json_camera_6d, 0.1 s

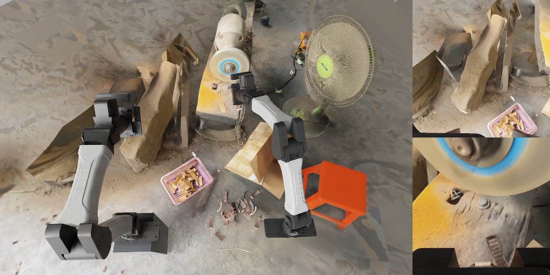R 149 -187 1116, -21 -31 93, 97 -20 15, 19. L -286 -33 816, -5 -31 95, 100 -2 4, 73. Camera 1402, 2 -49 -87
{"right": {"position": [0.149, -0.187, 1.116], "rotation": [-0.140, -0.930, -0.340, 0.967, -0.202, 0.155], "gripper": 0.019}, "left": {"position": [-0.286, -0.033, 0.816], "rotation": [-0.008, -0.950, -0.313, 0.999, -0.023, 0.044], "gripper": 0.073}}

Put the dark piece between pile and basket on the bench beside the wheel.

{"right": {"position": [0.142, -0.180, 1.135], "rotation": [-0.190, -0.928, -0.319, 0.953, -0.253, 0.167], "gripper": 0.000}, "left": {"position": [-0.286, -0.033, 0.816], "rotation": [-0.008, -0.950, -0.311, 0.999, -0.023, 0.044], "gripper": 0.073}}
